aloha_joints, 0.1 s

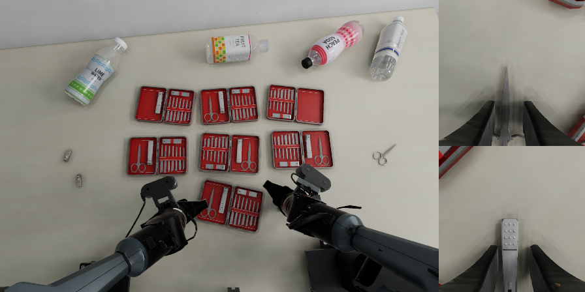R joints 48 93 -27 -19 31 110, 157 -185 13, 12 -14 -98, -70 -71 1, 28. L joints -54 101 -36 23 30 -95, 164 114 13, 20 6 -98, 26 -96 -1, 23. Camera 156 -4 702, 24 -1 -97, -9 -100 -1
[-0.935, 1.762, -0.634, 0.398, 0.525, -1.651, 0.23, 0.845, 1.629, -0.477, -0.338, 0.539, 1.921, 0.28]

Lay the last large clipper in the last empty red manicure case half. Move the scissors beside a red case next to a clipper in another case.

[-0.937, 1.770, -0.635, 0.391, 0.529, -1.636, 0.00, 0.839, 1.637, -0.475, -0.337, 0.519, 1.925, 0.09]
